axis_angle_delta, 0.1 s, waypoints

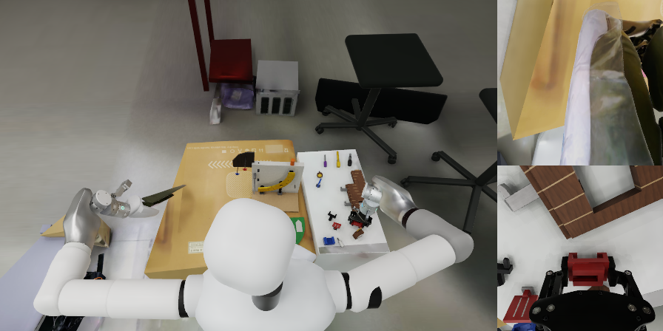R 361 -441 15, 0 0 -100, -42 -91 0, 43. L 384 417 113, 19 -48 -86, 19 -84 51, 70. Camera -160 33 1250, 56 -1 -83, -4 -100 -1

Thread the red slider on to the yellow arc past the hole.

right position: 0.0 0.1 0.1; rotation: 0.51 0.49 0.71 0.7; gripper: 0.0
left position: 0.0 0.0 0.0; rotation: -0.60 0.55 0.58 0.1
